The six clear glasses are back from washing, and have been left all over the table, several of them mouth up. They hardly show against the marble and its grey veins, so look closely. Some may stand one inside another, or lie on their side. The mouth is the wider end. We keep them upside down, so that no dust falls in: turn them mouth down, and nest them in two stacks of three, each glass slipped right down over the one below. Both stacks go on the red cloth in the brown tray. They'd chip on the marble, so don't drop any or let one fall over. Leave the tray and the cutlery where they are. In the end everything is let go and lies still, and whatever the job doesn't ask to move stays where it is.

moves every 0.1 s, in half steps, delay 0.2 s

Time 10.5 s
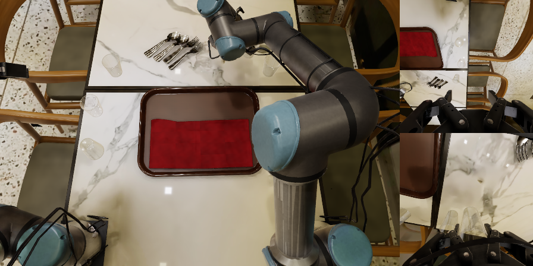C570 R543718420551584521465498594065 L384643342501588547400501500088

R397468490530508575490
R379450488533506585490
R363428485537504593490
R351402478538498597490
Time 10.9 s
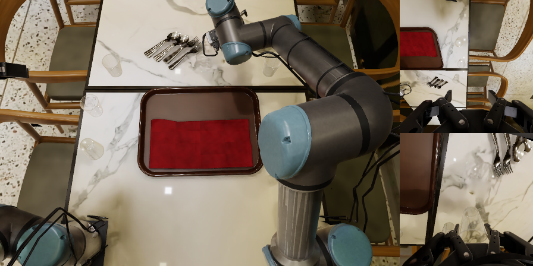C570 R534717419530591528470481594065 L384643342501588547400501500088

R344378467538494601490
R343354453538488601490
R347334435538482599490
R354318418536476595490
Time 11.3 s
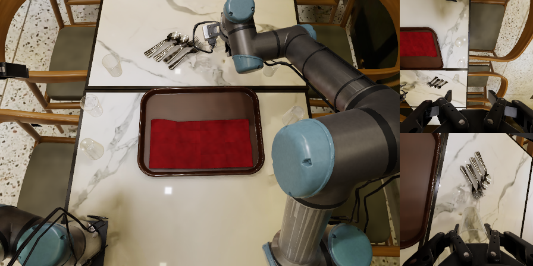C570 R517708417494591542483458589065 L384643342501588547400501500088

R368312401535472589490
R383312386531468583490
R400322377530466575490
R416338375527468564490
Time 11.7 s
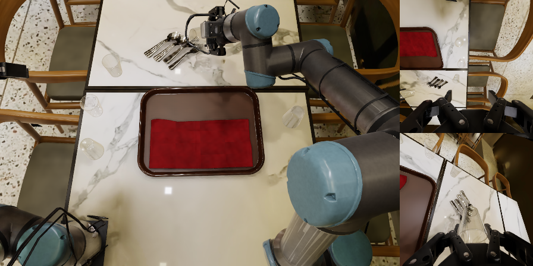C570 R499688408456573552497441581065 L384643342501588547400501500088

R434360380522470552490
R450386396519474542490
R464416419514480529490
R478444446509486519490
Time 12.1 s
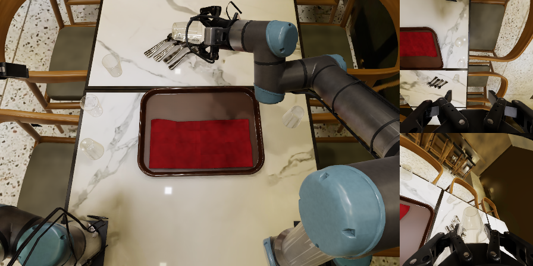C570 R488669394432552552504432574065 L384643342501588547400501500088

R489466467505492510490
R493478481503496506490
R497486492
R498490496
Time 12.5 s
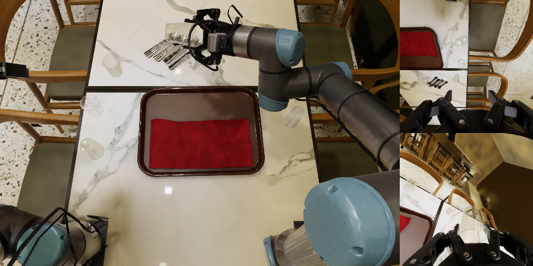C570 R485662387424543549506430571065 L384643342501588547400501500088

R498492498
R500494498
R500496498
hold
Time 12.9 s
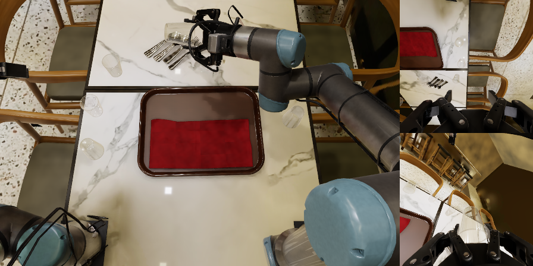C570 R485661386423541549507429570065 L384643342501588547400501500088

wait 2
L504500504500498498500
L515502513501496492500
L534504531501492484500
L558506551502486472500
